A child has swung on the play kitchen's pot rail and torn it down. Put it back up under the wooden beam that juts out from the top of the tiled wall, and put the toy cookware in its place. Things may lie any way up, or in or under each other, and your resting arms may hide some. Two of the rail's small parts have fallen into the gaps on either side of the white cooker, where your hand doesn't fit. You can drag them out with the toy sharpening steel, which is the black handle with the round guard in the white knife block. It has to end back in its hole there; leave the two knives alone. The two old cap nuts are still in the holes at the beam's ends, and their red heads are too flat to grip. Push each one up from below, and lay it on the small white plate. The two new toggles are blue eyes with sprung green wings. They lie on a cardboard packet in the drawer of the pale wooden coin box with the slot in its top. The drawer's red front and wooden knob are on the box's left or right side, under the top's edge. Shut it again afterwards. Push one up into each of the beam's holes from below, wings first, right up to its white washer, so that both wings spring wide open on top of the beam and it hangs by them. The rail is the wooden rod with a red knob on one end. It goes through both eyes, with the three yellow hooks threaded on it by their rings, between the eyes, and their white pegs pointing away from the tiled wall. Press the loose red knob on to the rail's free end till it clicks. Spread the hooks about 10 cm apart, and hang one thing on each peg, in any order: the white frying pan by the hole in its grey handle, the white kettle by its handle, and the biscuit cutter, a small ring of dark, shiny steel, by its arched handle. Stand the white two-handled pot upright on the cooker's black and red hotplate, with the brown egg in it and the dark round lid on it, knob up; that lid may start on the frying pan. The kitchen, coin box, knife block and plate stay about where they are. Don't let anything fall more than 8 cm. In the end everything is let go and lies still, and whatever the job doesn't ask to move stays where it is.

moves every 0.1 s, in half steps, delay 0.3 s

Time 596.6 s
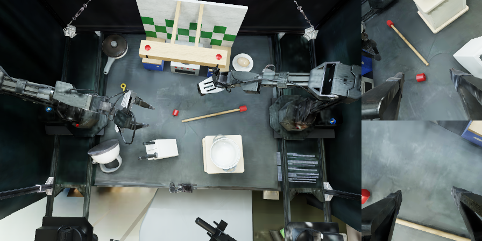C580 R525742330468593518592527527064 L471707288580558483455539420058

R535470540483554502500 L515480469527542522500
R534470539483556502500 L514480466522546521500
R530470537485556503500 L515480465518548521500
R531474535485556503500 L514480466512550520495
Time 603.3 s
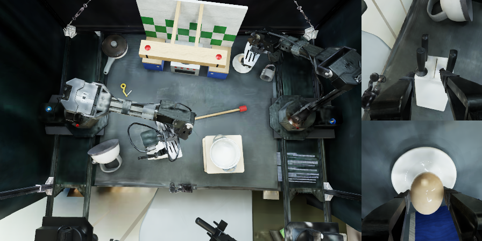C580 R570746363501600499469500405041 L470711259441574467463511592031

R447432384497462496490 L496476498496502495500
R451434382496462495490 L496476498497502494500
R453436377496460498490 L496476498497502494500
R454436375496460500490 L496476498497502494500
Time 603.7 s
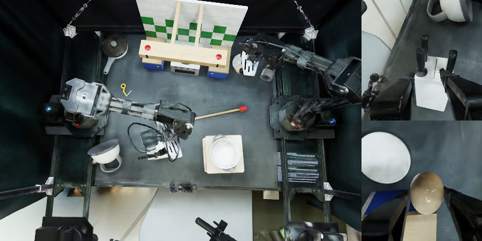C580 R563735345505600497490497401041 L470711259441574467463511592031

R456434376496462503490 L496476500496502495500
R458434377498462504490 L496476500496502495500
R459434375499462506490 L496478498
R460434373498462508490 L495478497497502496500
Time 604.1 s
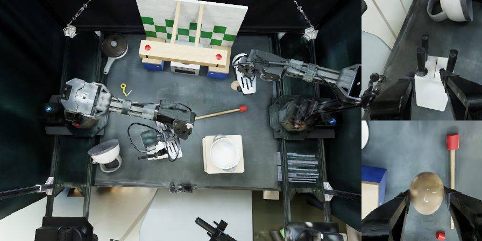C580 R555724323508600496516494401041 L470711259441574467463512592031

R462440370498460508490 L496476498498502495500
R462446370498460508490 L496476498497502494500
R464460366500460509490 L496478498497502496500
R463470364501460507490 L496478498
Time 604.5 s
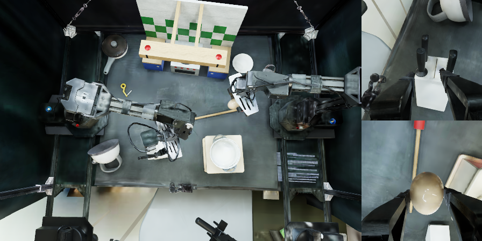C580 R548713300505600496540494408041 L470711259441574467463512592031

R465492360502460505490 L496478498498502495500
R466510358504460505490 L496480498497502494500
R473544387505468503490 L498480499497502494500
R481570414506476501490 L496480498
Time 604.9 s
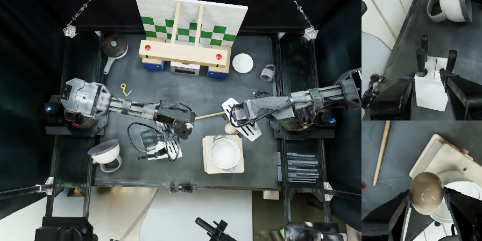C580 R543707276502600497562496422041 L470710259441574467464512592031

R485580456504488500490 L496480498
R493584485 L496480498
R496572498 L496480500
R497560501 L496480500
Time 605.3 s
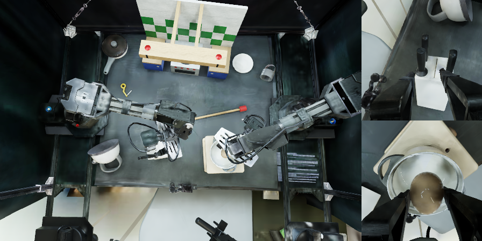C580 R539714257501600499577499436041 L470710259441574467464512592031

R499536502 L496480500
R499520502 L496480500
R498508504500502500514 L496480500
R494502506500504500514 L496482500
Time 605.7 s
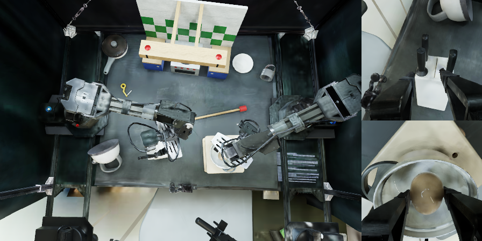C580 R538725256501600500578499437041 L470710259441574467464512592031

R496502507500504500512 L498488499
R497502505 L498492499
R497502505 L499496497
R497502505 L498496499
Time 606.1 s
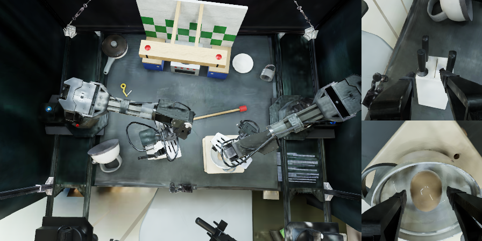C580 R538726256501600499578499437053 L470708259442575467464513592031

R497502505 L498496499
R497502505 L498496499
R497502505
R498502504
R497502505
R497502505
R497502505
R497502505
R497502505
R497500505
R498500504
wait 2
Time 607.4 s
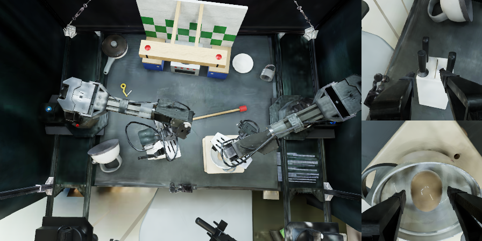C580 R538726256500600499577499437053 L470708259443575467465514592031

hold
R497468501 L508520498503498504500
R497436501498502504500 L516538495503496506500
R496420500 L515536497503496506500
R494420499 L510526499502498505500
R496436498499500502500 L504510500
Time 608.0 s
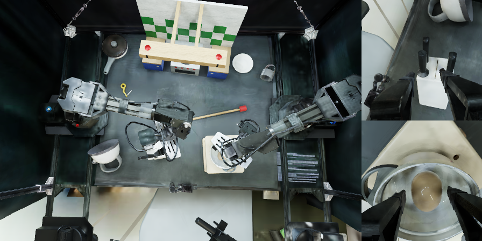C580 R539724257501600500577499436053 L470708259442575467464514592031

R497446494 L502504501
R497466494 L502504501
R497482494 L504506502
R496488495 L504506500
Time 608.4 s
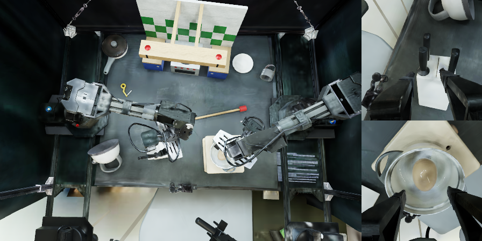C580 R538713257500600500577499436053 L471711259441574467464513592031

R496490495 L504506500
R496490495 L504506500
R496490495 L504506500
R496492495 L504506500
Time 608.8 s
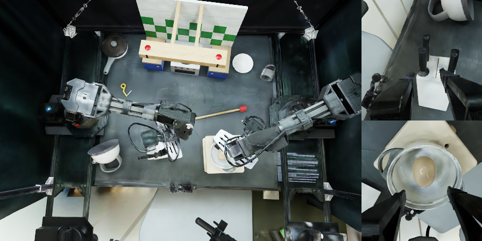C580 R538711257501600500577499436053 L471710259441574467464513592031

R496492495 L504506500
R496492495 L504508500
R496490495 L504508500
R497490494 L504508500
R496492495 L504508500
R496492495 L504508500
R496492495 L506508501
R496490495 L504508500
R496492495 L504508500
R497492496 L503508499
R496490495 L504508500
R496492495 L489524487502502501500
R496492495 L475542475504506500500
R496492495 L464550474504508502500
R496490495 L464544478502506501500
R496492495 L472534489
R496492495 L479526493
R496490495 L487516500
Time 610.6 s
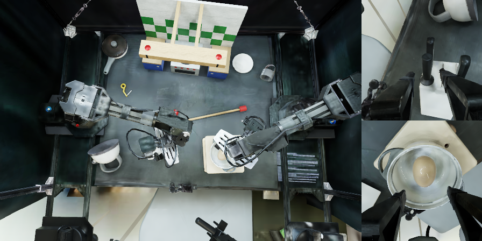C580 R538711257501600500577499436053 L467717255440574470467511594031

R497492496 L491508500
R496490495 L496502503500500500469
R497490496 L498500504500500500469
R496492495 L499500506500500500483
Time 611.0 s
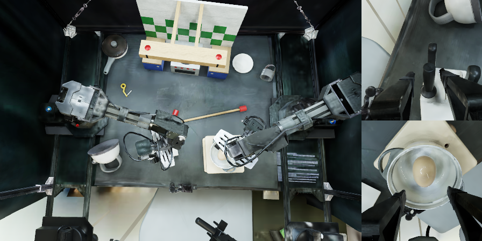C580 R538711257501600500577499436053 L464721253440574470467511594031

R496492495 L498500504500500500487
R496490495 L498500504500500500487
R496490495 L498500504500500500487
R496490495 L498500504
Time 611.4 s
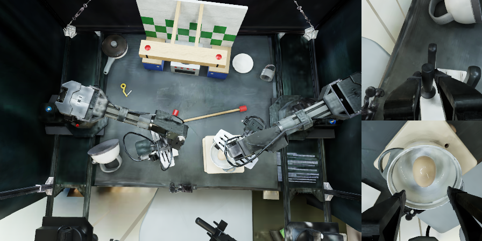C580 R538710257501600500577499436053 L464721253440574470467511594014

R496492495 L497502505
R496492495 L497502505
R496490495 L498500504
R496492495 L498502504
R496492495 L498502504
R496492495 L498502504
R496492495 L498502504
R496492495 L498502504
R497492496 L498502504
R499496497 L498502504
L498502504
L498502504
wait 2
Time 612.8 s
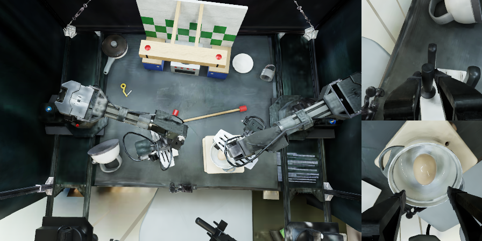C580 R538710256500600499577500436053 L464721253440574470467511594014

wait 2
L483478498
L466458495
L452436492
L445426488
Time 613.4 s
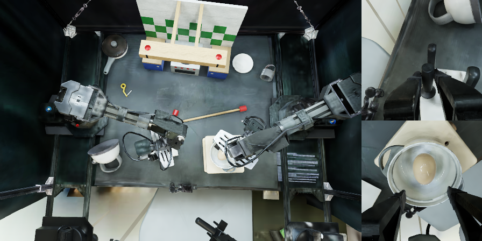C580 R538710256500600499577500436053 L463720253440574470467511594014

L443422487
L442422489
L474438502494480494490
L507454515491460484490
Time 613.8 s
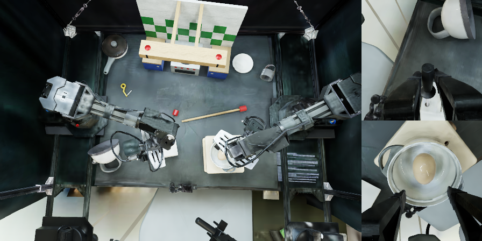C580 R538709256500600499577500436053 L455708252441575470467511594014

L537482532490442481490
L554500543489432483490
L555512546489428487490
L552516547490426490490
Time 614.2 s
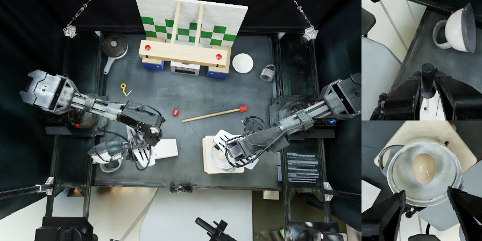C580 R538709256500600499577500436053 L452699253450577460456517588014

L551518548490424492490
L547520551489426494490
L544520553489426496490
L543524555488426498490
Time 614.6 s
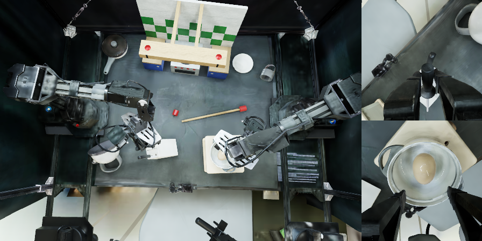C580 R538709256500600499577500436053 L461700262484578440422528556014

L543524560486424497490
L542526561486424497490
L539526567486426497490
L538526568486426497490
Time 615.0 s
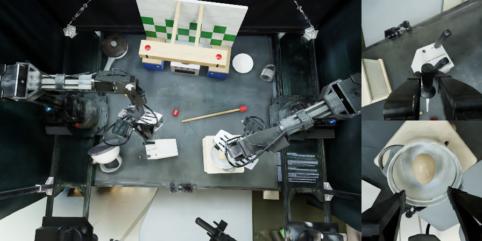C580 R538709256500600499577500436053 L467703270511575435408532522014

L536526572487424495490
L535528574485424494490
L533528577486426492490
L530530583486426492490
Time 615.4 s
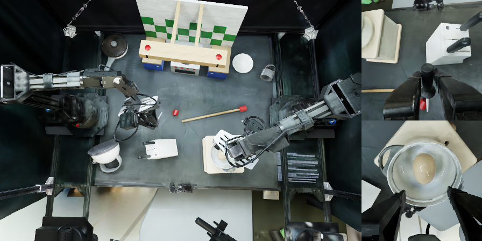C580 R538709256500600499577500436053 L473706280542570442409536478014

L527530583486426492490
L524528581486428492490
L522532585487428491490
L521534587488428489490
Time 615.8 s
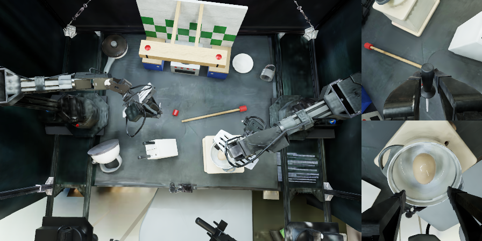C580 R538709256500600499577500436053 L478710293568563462431538439014

L518534585487430486490
L515532586488432484490
L509534587488432484490
L507534588487432482490
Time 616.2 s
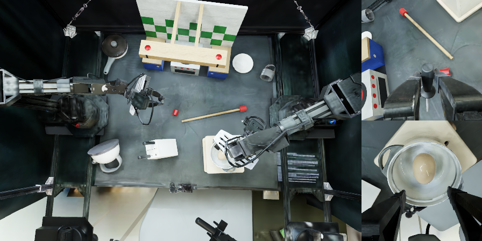C580 R538709256500600499577500436053 L482714310585553496473535410014

L503534586486432479490
L502532588488436475490
L503526586490438472490
L505520587491438470490
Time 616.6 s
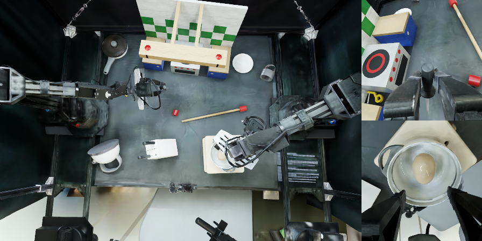C580 R538709256500600499577500436053 L482716324587544524512529405014

L499520590493438471490
L496518596490436472490
L503518611492448477490
L511522627493460485490
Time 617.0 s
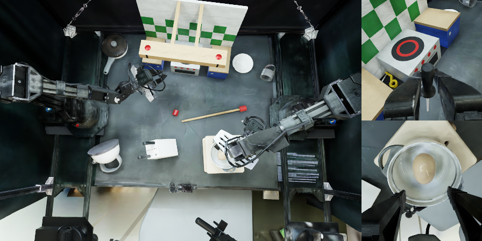C580 R538709256500600499577500436053 L481720340578532554553515416014

L513524630497478494490
L519522624501490498490
L520520597
L519518579
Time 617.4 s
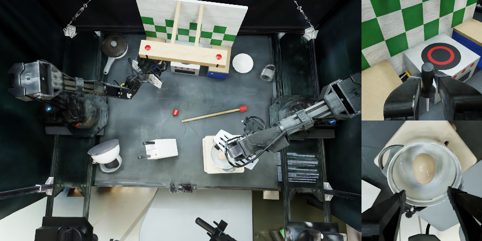C580 R538709256500600499577500436053 L481722359563527573576501434014

L518510542
L513500518503502499490
L511500506
L509502505
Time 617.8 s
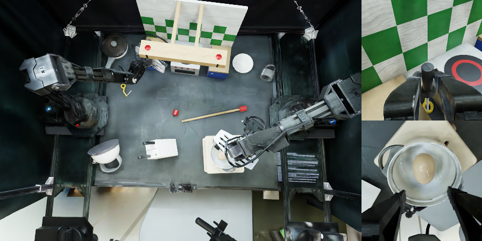C580 R538709256500600499577500436053 L483725375561527575578501437014

L509502505
L506502506
L506504506
L506504506
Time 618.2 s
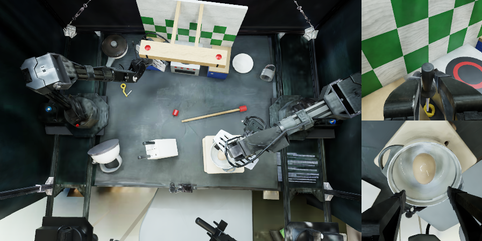C580 R538709256500600499577500436053 L483725375561526574577501436014

L508502507
L509500505
L508502507
L506504506
L508502507
L508502507
L508502507
L515506506
L522514505
L518522505
L510528503502500501490
L509526500
L508526498
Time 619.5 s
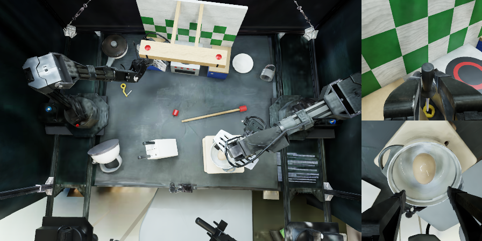C580 R538709256500600499577500436053 L484726375561527575577501437014

L507522499
L508516498
L503508479
L500500459501502498490
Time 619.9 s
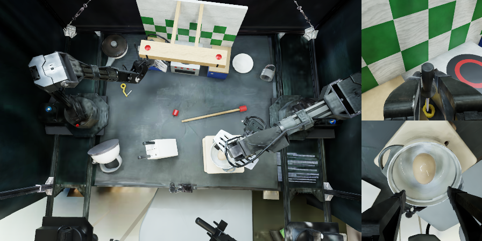C580 R538709256500600499577500436053 L484729376561526575578501437014

L496502441
L497498439
L493502442
L492504443
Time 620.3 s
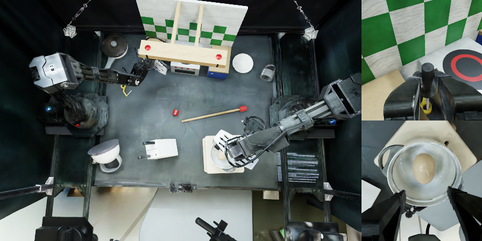C580 R538709256500600499577500436053 L484729372561527575578500437014

L489506444
L490506442
L488504443
L488504443
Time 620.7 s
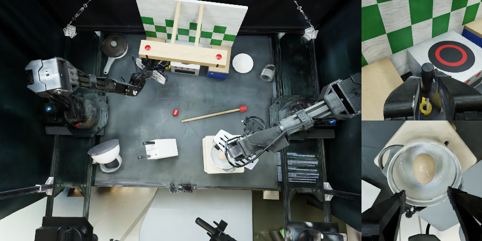C580 R538709256500600499577500436053 L483729361561526575577499437014

L487506445
L485506444
L485508444503500504490
L485506444
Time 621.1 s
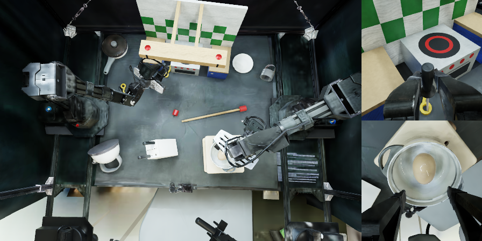C580 R538709256500600499577500436053 L481729351562526575577499437014

L487504449
L487506457
L492506473
L497506489
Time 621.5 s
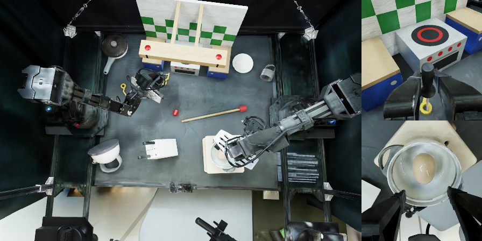C580 R538709256500600499577500436053 L478729342561526575577499437014

L498506499
L499506502
L499506502
L499506502
